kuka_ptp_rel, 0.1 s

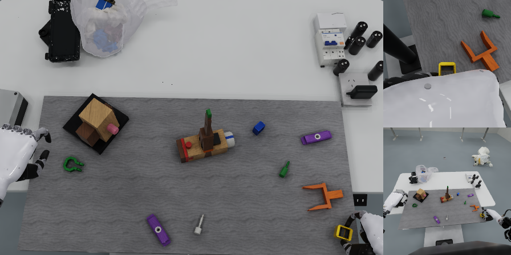R joints -39 -57 78 117 -98 -5 -26, 250 -340 73, 20 61 -77, 95 -32 -2, 27, tips -56 113 185, -63 165 204, -63 120 151, -83 124 141, -103 129 132. L joints 2 55 -55 -97 119 27 5, 401 312 198, 40 -49 -77, 82 -18 54, 16, tips 37 118 187, 39 172 198, 43 127 147, 64 131 139, 85 135 132. Camera 150 3 977, 36 1 -93, 2 -100 0

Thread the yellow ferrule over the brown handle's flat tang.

R: PTP_REL {A1 3.85, A2 -0.87, A3 0.03, A4 1.27, A5 2.21, A6 3.26, A7 -0.48}
R: GRIP(0.0)
L: GRIP(20.2)
